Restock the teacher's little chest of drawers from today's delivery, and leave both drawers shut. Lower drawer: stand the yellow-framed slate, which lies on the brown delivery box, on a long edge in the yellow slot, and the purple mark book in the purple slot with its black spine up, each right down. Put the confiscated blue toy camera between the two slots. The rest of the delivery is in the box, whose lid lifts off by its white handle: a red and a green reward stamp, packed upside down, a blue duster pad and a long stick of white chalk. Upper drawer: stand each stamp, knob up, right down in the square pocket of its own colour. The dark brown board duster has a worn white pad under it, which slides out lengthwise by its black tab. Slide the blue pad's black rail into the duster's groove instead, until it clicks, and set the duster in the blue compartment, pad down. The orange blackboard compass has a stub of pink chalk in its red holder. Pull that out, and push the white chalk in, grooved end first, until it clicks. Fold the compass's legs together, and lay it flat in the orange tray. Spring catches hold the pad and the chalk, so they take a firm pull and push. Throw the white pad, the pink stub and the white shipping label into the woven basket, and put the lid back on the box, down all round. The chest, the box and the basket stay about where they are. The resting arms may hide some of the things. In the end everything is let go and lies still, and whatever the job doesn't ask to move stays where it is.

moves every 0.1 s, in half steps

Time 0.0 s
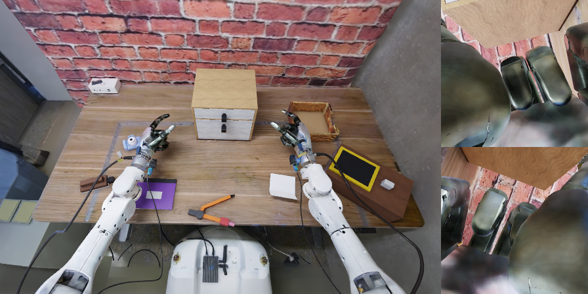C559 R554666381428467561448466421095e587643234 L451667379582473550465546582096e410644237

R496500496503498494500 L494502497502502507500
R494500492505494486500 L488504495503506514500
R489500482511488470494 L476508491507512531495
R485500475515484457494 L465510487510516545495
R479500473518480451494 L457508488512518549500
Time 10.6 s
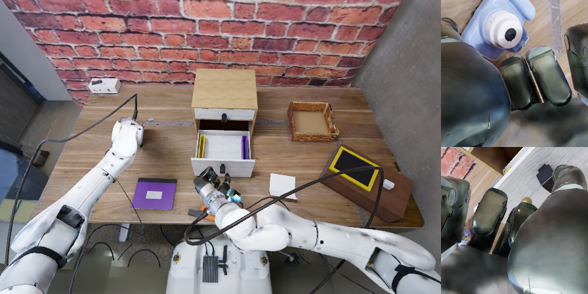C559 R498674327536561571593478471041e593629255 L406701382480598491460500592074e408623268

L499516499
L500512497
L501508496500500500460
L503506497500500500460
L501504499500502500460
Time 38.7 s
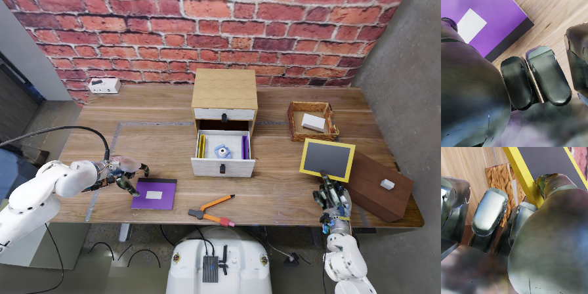C559 R586668328480464591445428459005e587637176 L423687323516596475509523597073e373606223

R435472527523476454498
R436472525523476454498
R437470527525476452498
R437468527525474452498
R437468527526474454498
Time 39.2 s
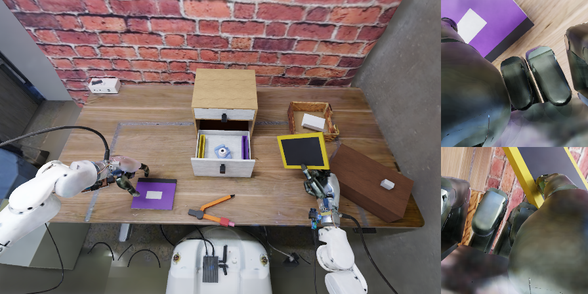C559 R569663333444464575433466434005e591640185 L423687323516596475509523597073e373606223

R437466527526474454498
R437466527525474455498
R439464525526474454498
R439464525528474455498
R439466525528474455498
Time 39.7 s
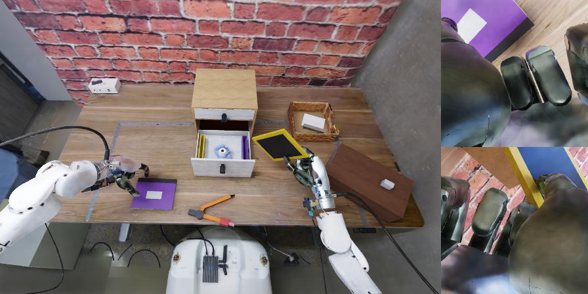C559 R553658339417481552446508416005e595640199 L423687323516596475509523597073e373606223

R439464525528474455498
R439462525528472455498
R439462525528472455498
R439464525529472456498
R439464525529472456498
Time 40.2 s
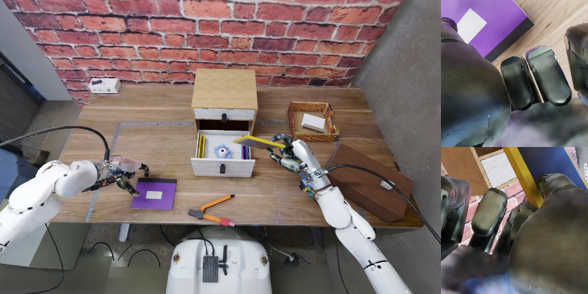C559 R537654344405510528478543412005e600638215 L423687323516596475509523597073e373606223

R439462525528472455498
R437460524531474455498
R436460523531472455498
R436464520529472456498e512466579
R439462523529472456498
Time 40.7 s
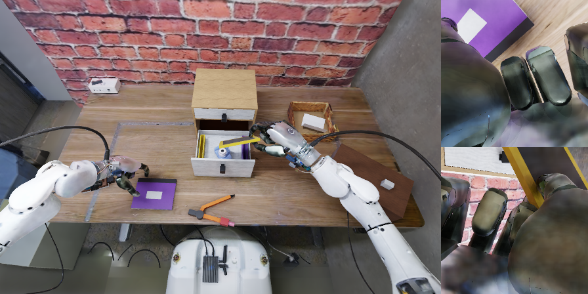C559 R522649349411544513520562425005e603632233 L423687323516596475509523597073e373606223

R434462521531472455498
R433462520531472455498
R433462520529474456498
R431462519529474456498
R430464517531474455498
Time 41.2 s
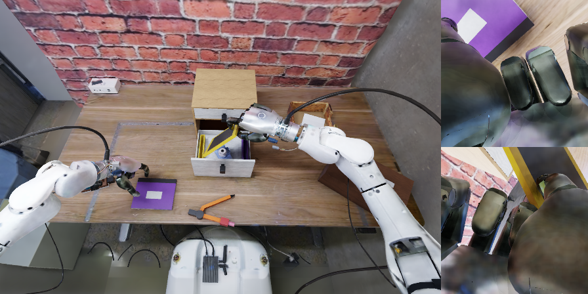C559 R508645354435575509561560448005e600624252 L423687323516596475509523597073e373606223

R431464516531472455498
R431466516532474456498
R433470520532476456498
R433478517532476453498
R433482517530476452498
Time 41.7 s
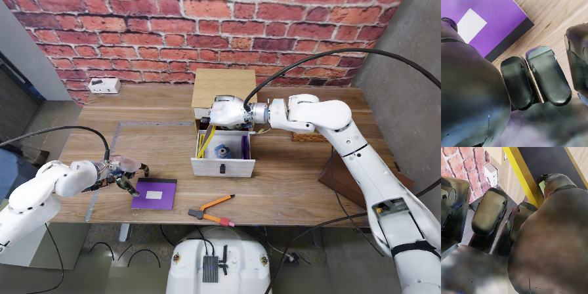C559 R492642359468592521590537477005e591614271 L423687323516596475509523597074e373606223

R436490517530476452498
R437496518530476452498
R448510515527482459498
R458522510523484466498
R476552502515490478498
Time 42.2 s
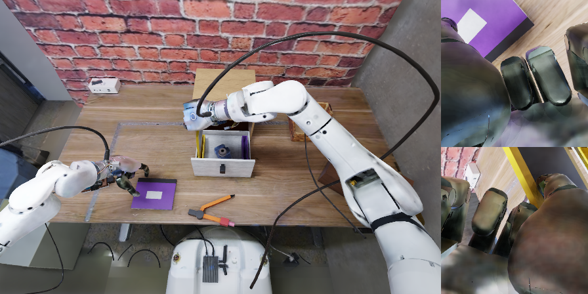C559 R480646363496592539600506496005e578605282 L423687323516596475509523597074e373606223

R486570495511494491498
R495576490507498498498
R497574486
R497550492503498500498
R497530494
